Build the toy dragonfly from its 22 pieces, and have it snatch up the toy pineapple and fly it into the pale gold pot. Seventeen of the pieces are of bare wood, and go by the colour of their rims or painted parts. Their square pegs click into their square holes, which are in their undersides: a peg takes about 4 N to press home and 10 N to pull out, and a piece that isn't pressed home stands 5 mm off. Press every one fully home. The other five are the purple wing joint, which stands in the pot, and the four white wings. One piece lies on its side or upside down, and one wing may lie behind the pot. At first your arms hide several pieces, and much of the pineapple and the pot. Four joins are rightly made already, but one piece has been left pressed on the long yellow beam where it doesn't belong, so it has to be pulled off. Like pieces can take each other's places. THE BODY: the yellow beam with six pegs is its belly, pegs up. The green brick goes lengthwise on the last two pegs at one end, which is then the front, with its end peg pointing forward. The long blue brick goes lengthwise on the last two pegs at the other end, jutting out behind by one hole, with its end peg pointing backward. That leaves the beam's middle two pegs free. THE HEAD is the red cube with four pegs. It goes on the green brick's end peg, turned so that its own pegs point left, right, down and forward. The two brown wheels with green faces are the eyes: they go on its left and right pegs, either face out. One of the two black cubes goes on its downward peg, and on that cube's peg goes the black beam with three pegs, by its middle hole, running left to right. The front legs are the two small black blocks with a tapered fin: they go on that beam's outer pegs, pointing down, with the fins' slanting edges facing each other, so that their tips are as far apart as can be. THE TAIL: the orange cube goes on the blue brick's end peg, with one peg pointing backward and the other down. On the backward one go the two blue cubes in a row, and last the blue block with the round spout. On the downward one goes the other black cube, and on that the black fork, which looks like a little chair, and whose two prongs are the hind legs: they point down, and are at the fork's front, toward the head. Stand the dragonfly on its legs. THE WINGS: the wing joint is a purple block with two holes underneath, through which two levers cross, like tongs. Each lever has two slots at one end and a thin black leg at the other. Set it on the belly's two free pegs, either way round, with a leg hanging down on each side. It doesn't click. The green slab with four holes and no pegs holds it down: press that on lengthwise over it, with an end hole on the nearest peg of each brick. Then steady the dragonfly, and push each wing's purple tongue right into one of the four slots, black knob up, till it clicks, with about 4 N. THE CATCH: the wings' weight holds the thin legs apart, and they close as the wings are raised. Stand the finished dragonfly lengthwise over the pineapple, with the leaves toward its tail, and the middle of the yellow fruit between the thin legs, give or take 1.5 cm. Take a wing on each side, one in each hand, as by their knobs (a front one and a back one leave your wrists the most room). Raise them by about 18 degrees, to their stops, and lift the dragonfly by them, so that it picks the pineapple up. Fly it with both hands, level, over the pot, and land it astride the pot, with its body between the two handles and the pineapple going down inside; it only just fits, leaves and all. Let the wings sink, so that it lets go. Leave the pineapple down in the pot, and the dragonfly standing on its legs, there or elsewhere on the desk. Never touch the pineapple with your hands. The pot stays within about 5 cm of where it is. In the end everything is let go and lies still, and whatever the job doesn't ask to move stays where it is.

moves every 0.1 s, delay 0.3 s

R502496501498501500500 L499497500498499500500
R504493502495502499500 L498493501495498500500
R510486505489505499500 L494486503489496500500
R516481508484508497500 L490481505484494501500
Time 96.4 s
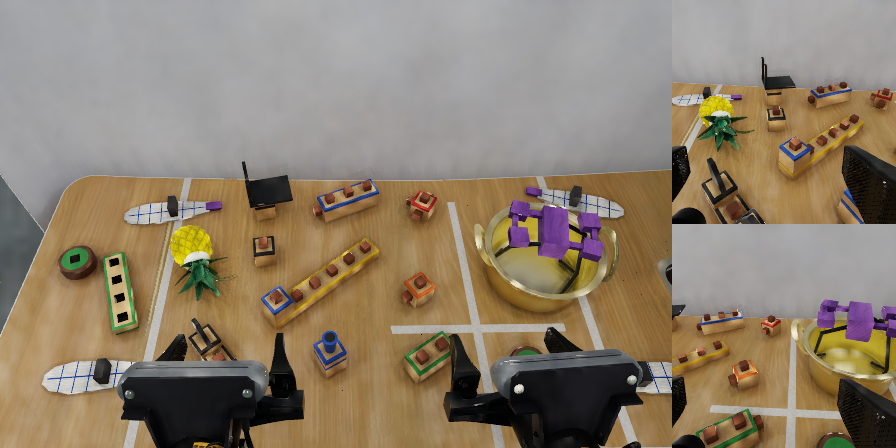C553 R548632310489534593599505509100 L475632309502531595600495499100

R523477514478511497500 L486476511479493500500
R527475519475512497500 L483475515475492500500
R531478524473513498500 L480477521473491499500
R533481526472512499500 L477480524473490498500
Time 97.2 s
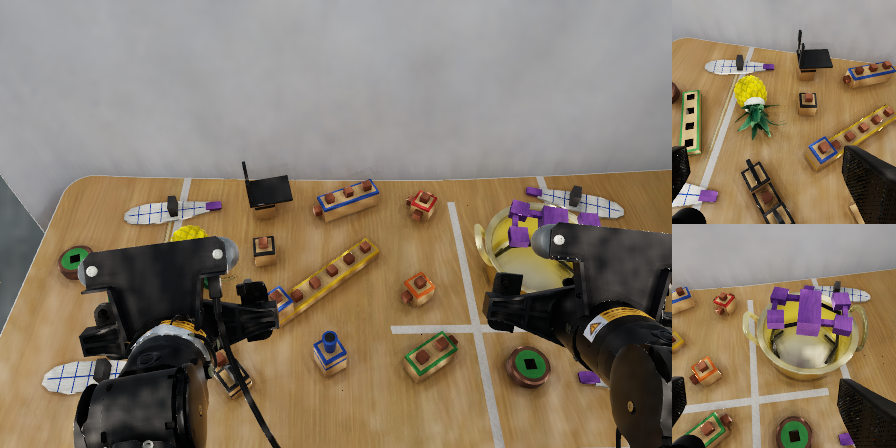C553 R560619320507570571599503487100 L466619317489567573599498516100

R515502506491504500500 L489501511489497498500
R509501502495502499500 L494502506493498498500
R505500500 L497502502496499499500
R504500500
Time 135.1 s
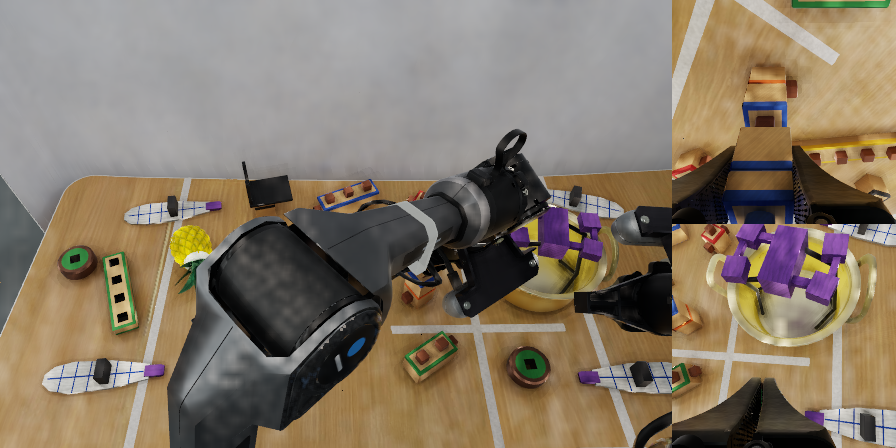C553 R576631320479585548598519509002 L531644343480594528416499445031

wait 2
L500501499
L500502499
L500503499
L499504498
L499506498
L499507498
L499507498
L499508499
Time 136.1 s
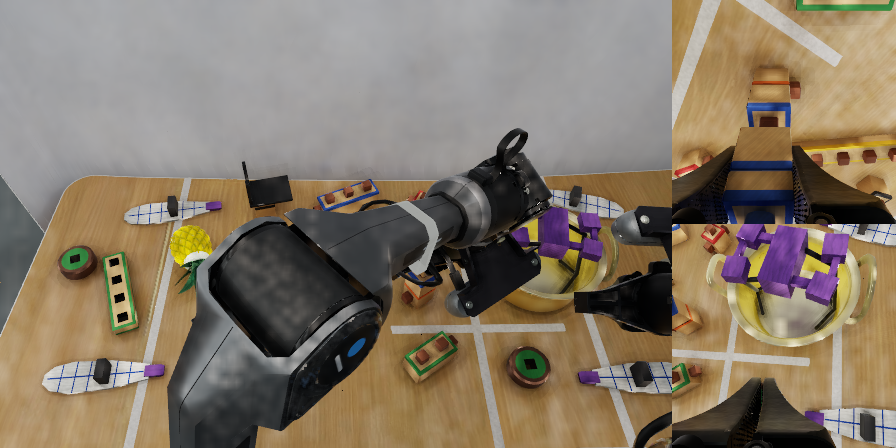C553 R576631320479585548598519509002 L532644343481594528417500445031

L498508498
L498508498
L498506499
L498506499
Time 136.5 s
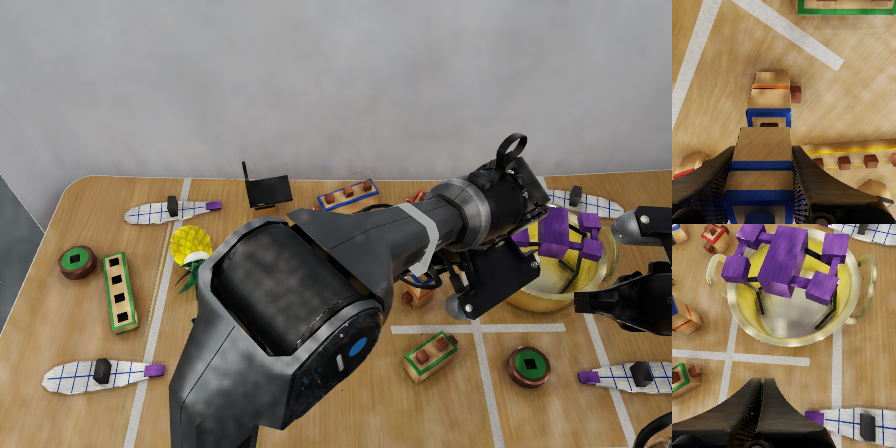C553 R576631320479585548598519509002 L532646343481594528417500445031

L498505499
L498506498
L498506499
L498505499
L498505499
L498505499
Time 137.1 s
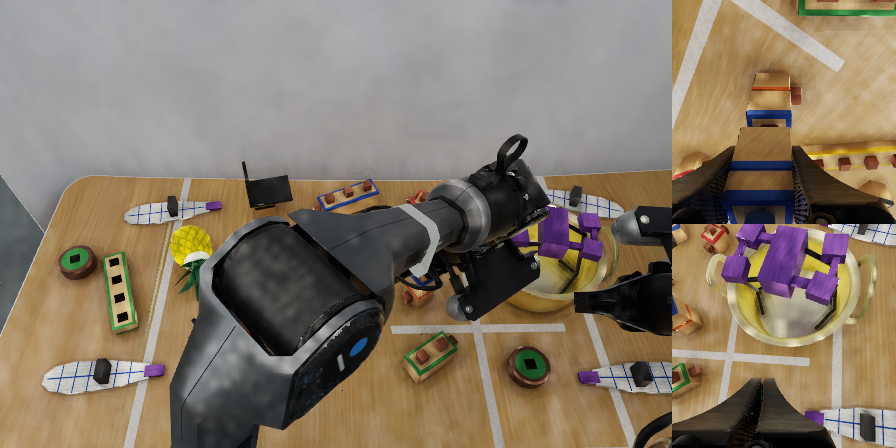C553 R576631320479585548598519509002 L532646343481594528417500445031

hold
hold
hold
L499503499
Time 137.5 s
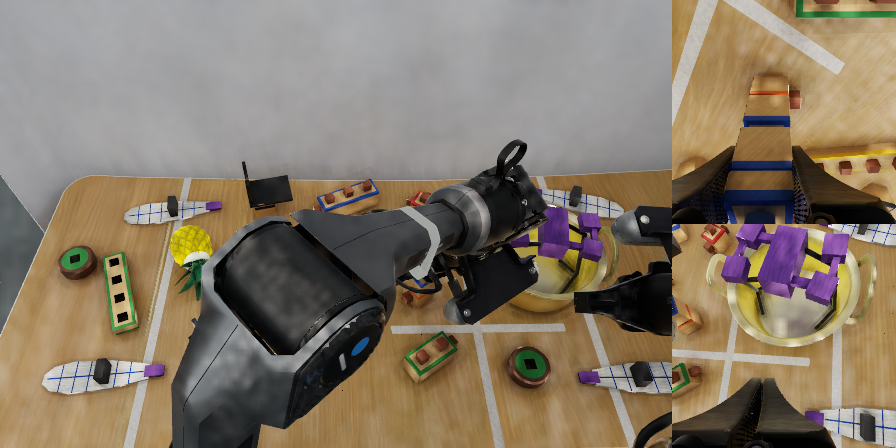C553 R576631320479585548598519509002 L532647343481594528416500445031

L499506499
L498510497498499501490
L498514496497499502490
L498514495496500502490
L497513495496500502490
L497511495497500502490
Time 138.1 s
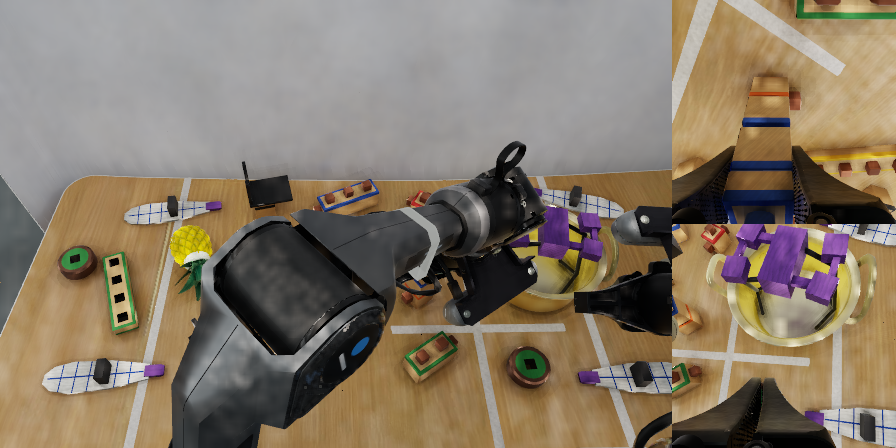C553 R576631320479585548598519509002 L532648342481594528417500445031

L498511495497500502490
L499504499499500501490
L500496502501500499490
L499497502501500499520
L500498501501500500520
L500498501501500500513
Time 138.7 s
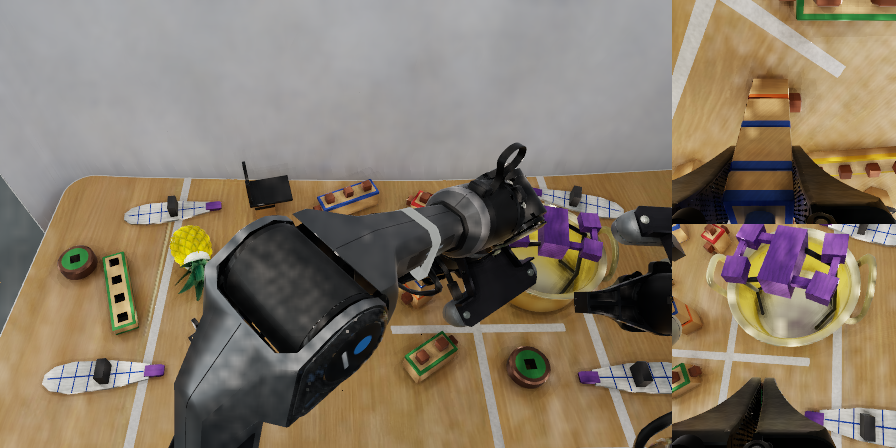C553 R576631320479585548598519509002 L532649342481594528417500445031

L501497501
L501497501
L501497501
L501497501
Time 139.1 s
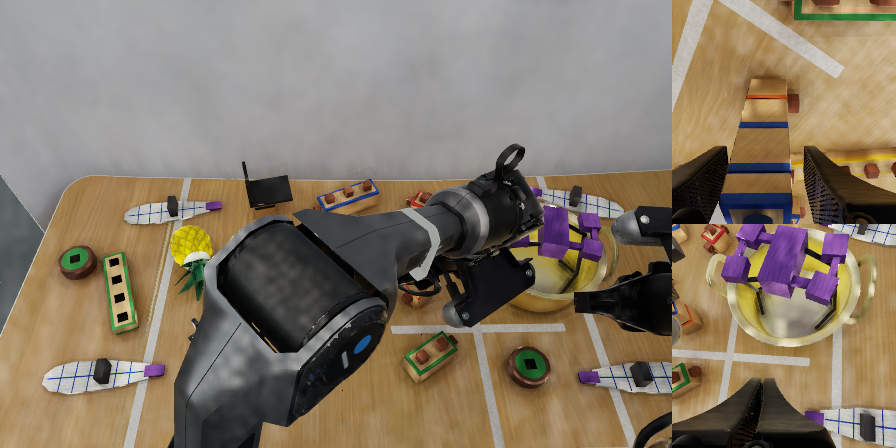C553 R576631320479585548598519509002 L532649342481594528417499444049

L501497501
L501497501
L501497501
L501498501
L501498501
L501498501
L501498500
L501498501
L501498501
L501498501
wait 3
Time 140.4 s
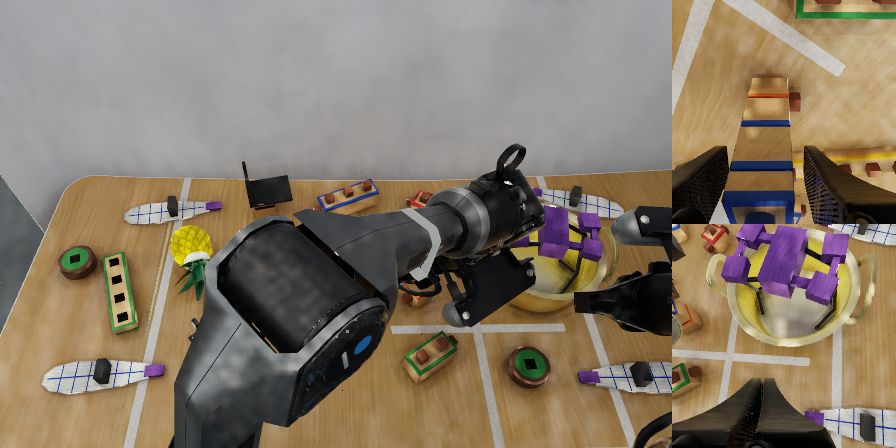C553 R576631320479585548598519509002 L532649343481594529417500444049

L502499498
L503498495
L508497488
L511496483
L510489482501497498500
L507483484501495496500
L497469495502492491500
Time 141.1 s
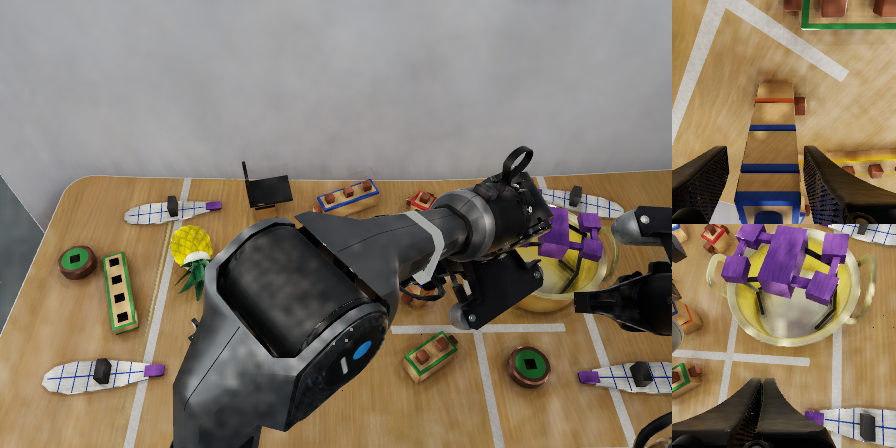C553 R576631320479585548598519509002 L534648341482594530416501445049

L489458503503489488500
L479444512505486482500
L471436518507484479500
R495503500499496499500 L463435518508484480500
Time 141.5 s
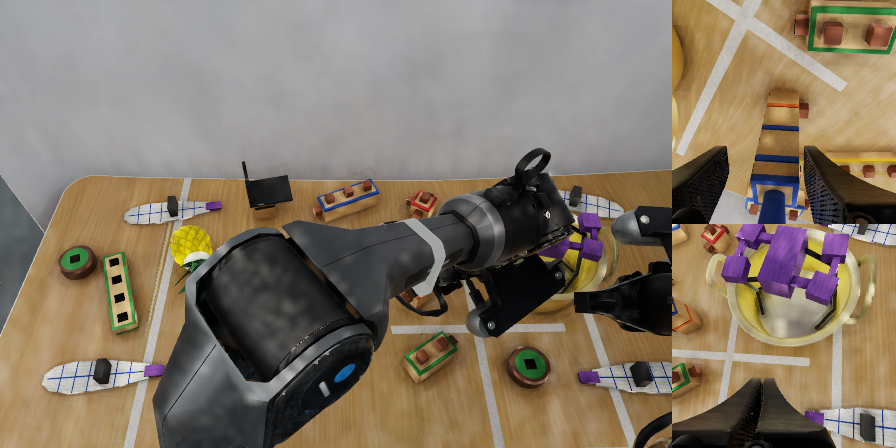C553 R576631320479585548598519509002 L537640338488594532419509443049

R490506501497492498500 L461438515508486481500
R481512500495483495540 L452452506506484484500
R474517500492476493540 L444465500505482485500
R469523499491467489540 L434484490502477486500
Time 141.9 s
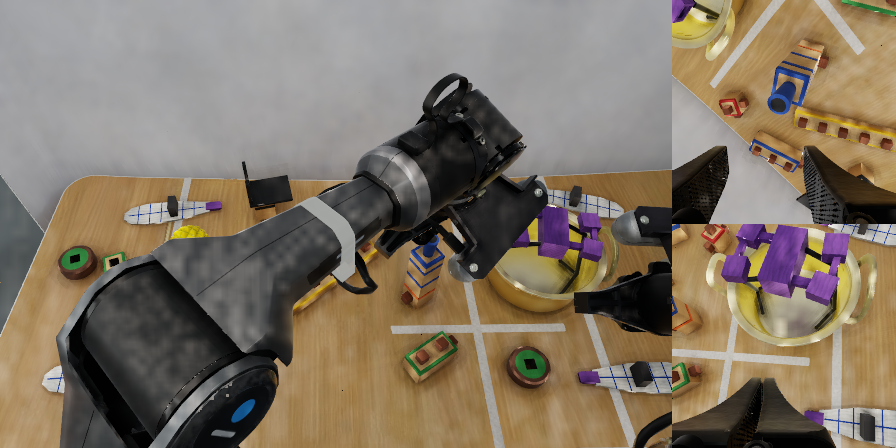C553 R576631320479586547598519510002 L527618344502591541434532432049

R466527498490462487524 L429498483501473487500
R466528496490460486511 L428508474501469486500
R467528494491459485500 L429512468502466485500
R469527493492459484500 L433516460503464484500
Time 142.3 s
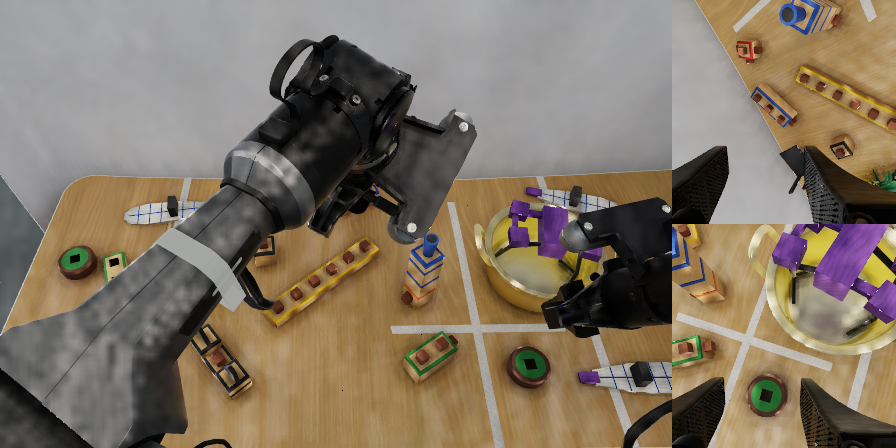C553 R567635321475591534592511537054 L507606344507587548457547423049

R470525493493458484500 L438519456505462483500
R472523493494458484500 L449522455506463484500
R473521493495457484500 L457524456507465485500
R473520494497457484500 L470522465507471488500
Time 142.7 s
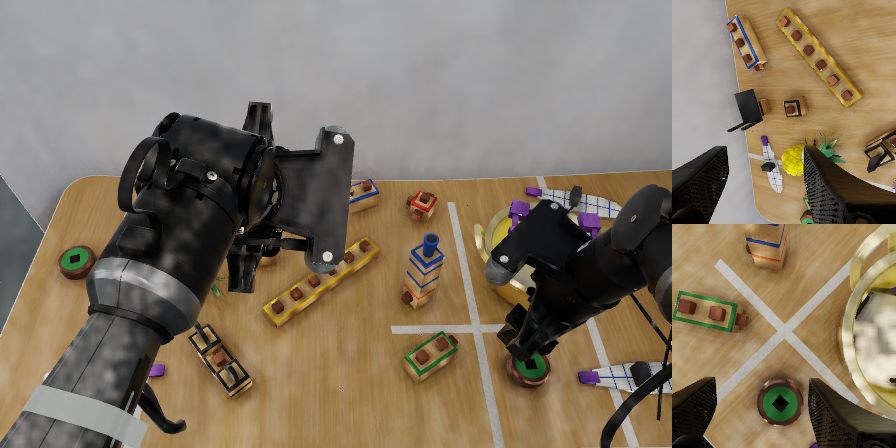C553 R556642319480597514566502575060 L482608333501585553497553415049

R474519494498457485500 L480519473506477490500
R474518494499457485500 L491511486504486493500
R473517494500457485500 L496506495502493495500
R473515494500458486500 L500503500501497497500
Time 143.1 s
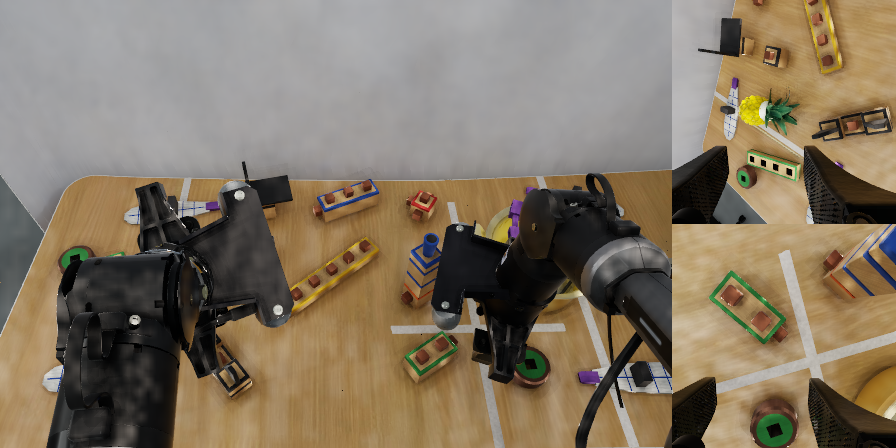C553 R546647318493600504522498597060 L467615318491581558534557425049

R474514495501459486500 L501503501
R479512495501466488500 L501503501
R483511495501472490500 L500503501
R490508496500483494500 L500503501
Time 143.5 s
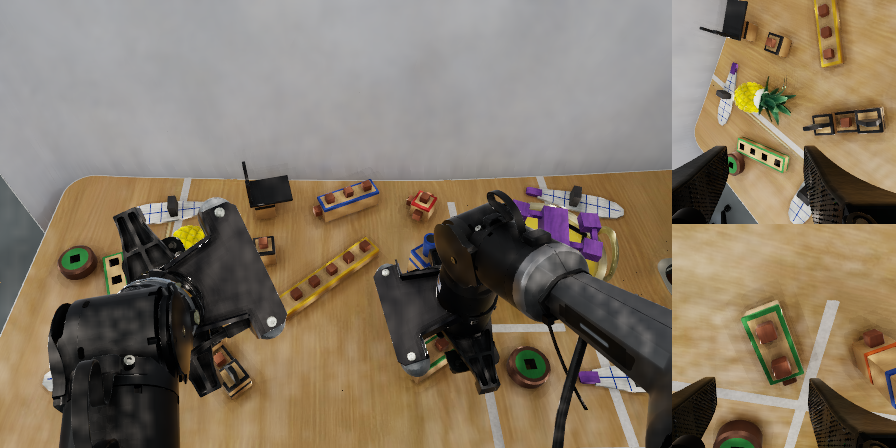C553 R537651317506600505474497596060 L466616316489580559543557430049

R495507497500490496500 L501502501
R499506497499495498500
R500506497499497498500
R501506497499498498500
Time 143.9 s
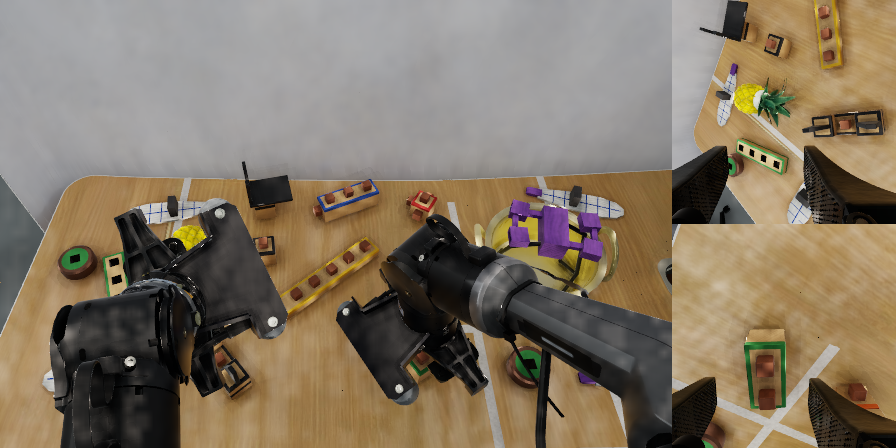C553 R531652316513599510447499585060 L466617316489580559543557430049

R501506497
R501506497
R501505498
R500503499
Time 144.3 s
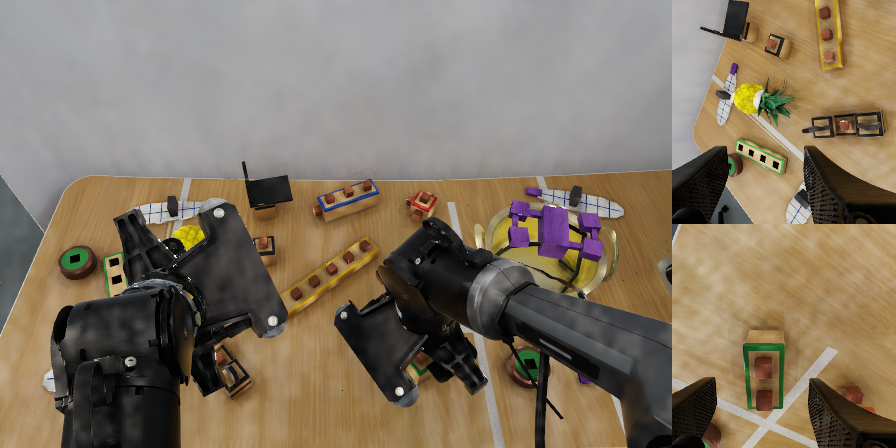C553 R531653316514598510445499584060 L466617316490580559544557431049

hold
hold
hold
hold
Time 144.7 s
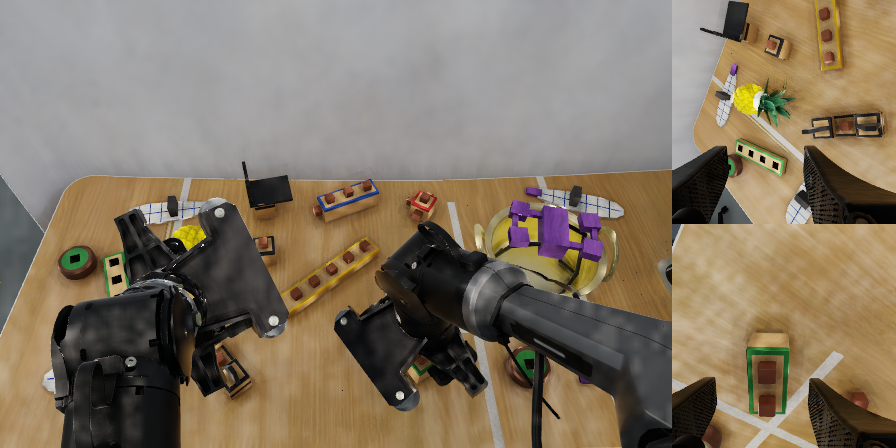C553 R531654315515598510444500583060 L466617316490580559544557431049

R502505501499501500495
R503511502499501500495
R503518503
R504523504
R504523505
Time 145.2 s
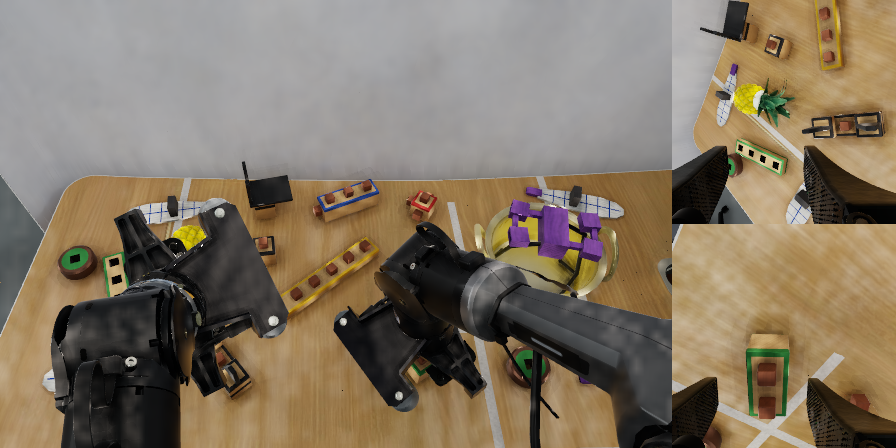C553 R531655315515598509444501583057 L466617316490580559544557431049

R504521504
R503515504
R503511503
R502506502
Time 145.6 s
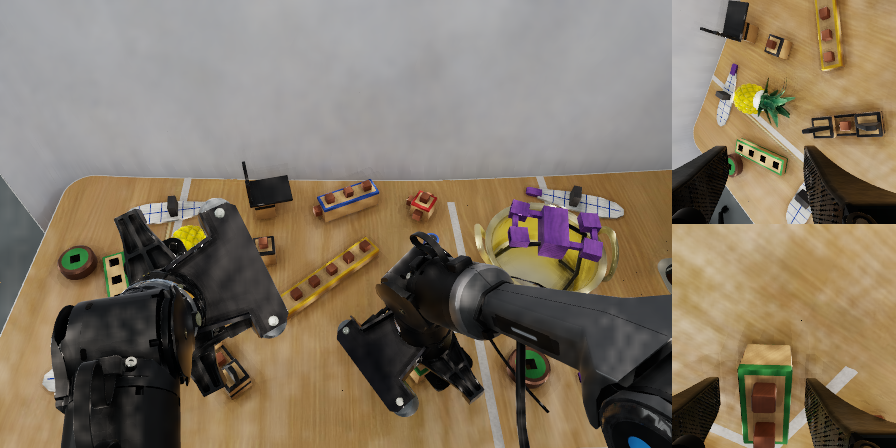C553 R532662316515598508444502583056 L466617316490580559544557431049

R502503501
hold
hold
hold
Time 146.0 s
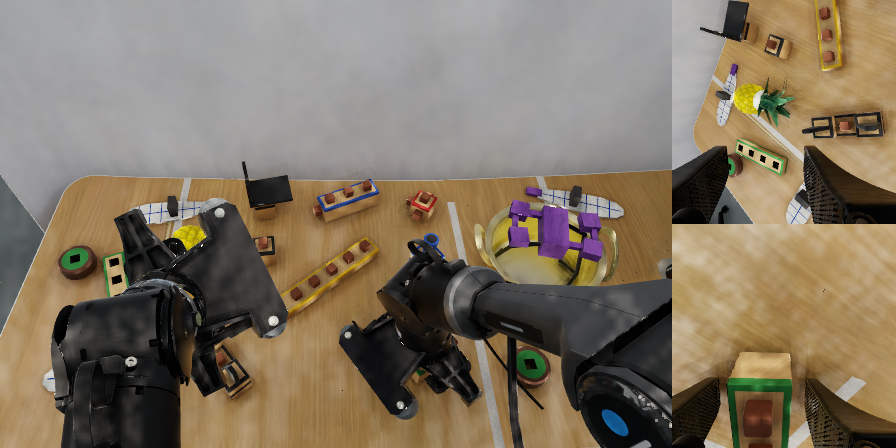C553 R532666317515598509444501583056 L466617316490580559544557431049

hold
R501500501500501500462
R500500501500501500462
R500500500500501500477
R500499501500501500488
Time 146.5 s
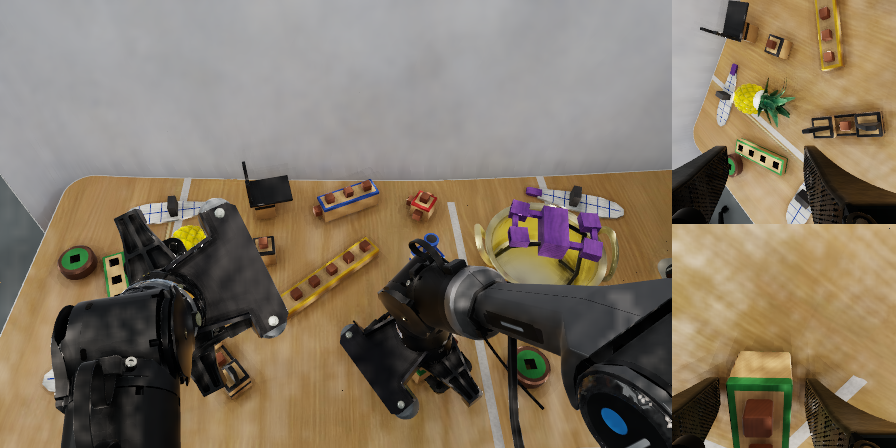C553 R533666317515598509444501583049 L466617316490580559544557431049

R500499501500500500488
R500499501500500500488
hold
hold
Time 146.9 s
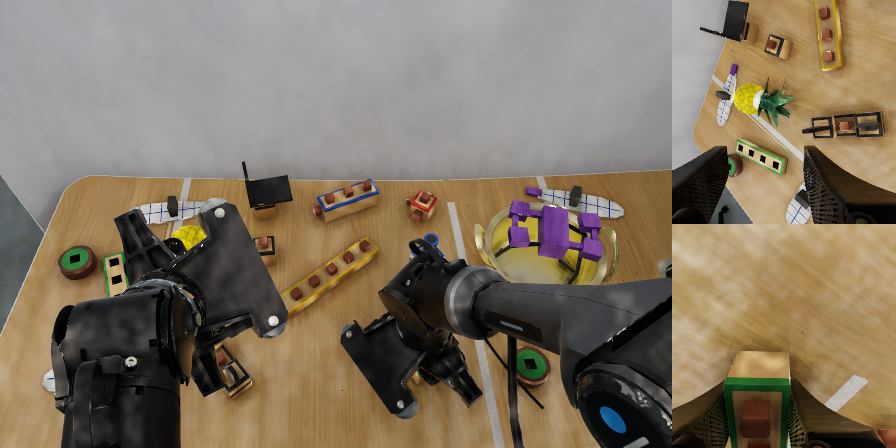C553 R533666317515598509445501584031 L466617316490580559544557431049

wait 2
R499497500
R500495499
R500489499
R500483499
R495475493499500501490
R491470487
R482467486498499503490
R474466488498498504490
R465468504499496504490
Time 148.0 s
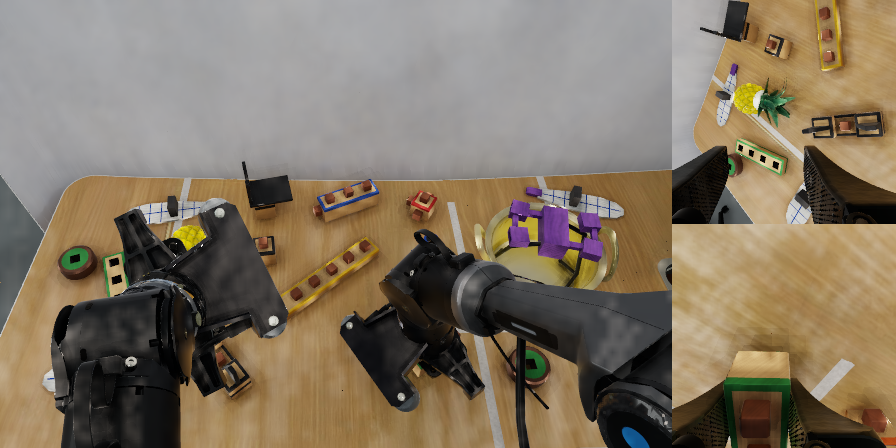C553 R532661317515598510445500584031 L466617316490580559544557431049

R460470518500495504490
R459477540501494503490
R461484554500493502490
R470495563500494499490
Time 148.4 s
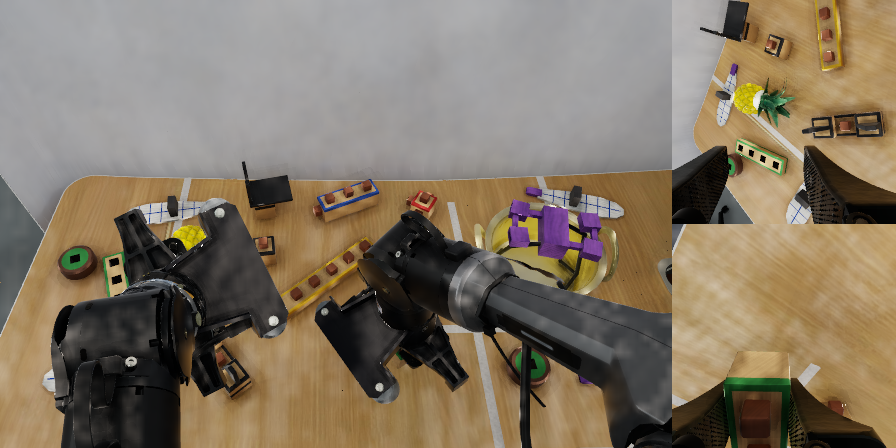C553 R523650318510599510444498583031 L466617316490580559544557431049

R478503567500495498490
R490514562499496496490
R499521556499497495490
R506523541498498495490
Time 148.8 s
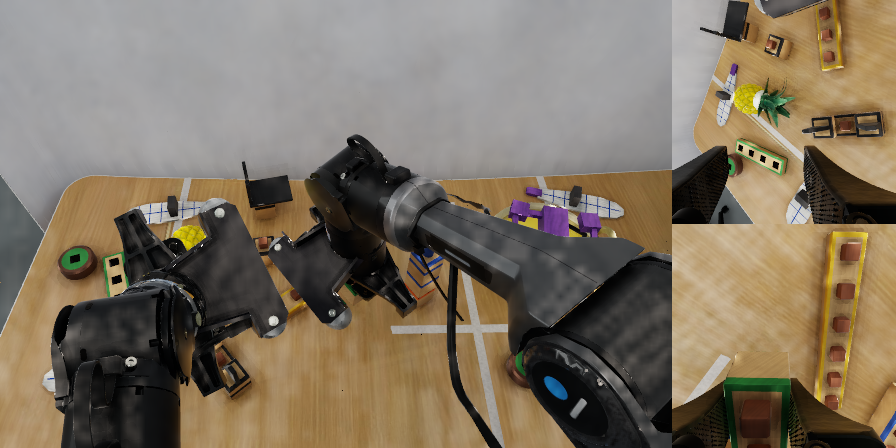C553 R510646337507599513438494579031 L466617316490580559544557431049

R508521529498499495490
R506515514498499497490
R503510504
R502505500
